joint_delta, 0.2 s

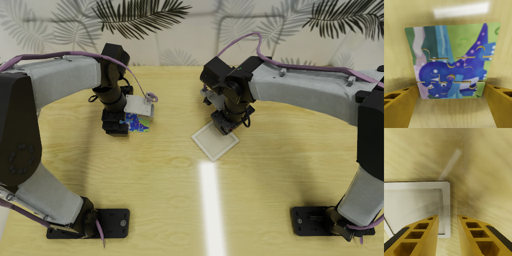R joints 44 115 78 -53 0 5, 263 -59 24, 0 0 -100, 62 -78 0, 24. L joints -11 105 61 -46 0 80, 297 251 12, 0 0 -100, -100 2 0, 88. Camera 9 53 633, 37 -1 -93, -1 -100 1

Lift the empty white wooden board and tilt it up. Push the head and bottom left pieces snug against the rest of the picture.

R505508485517506510501 L500500500500500501501
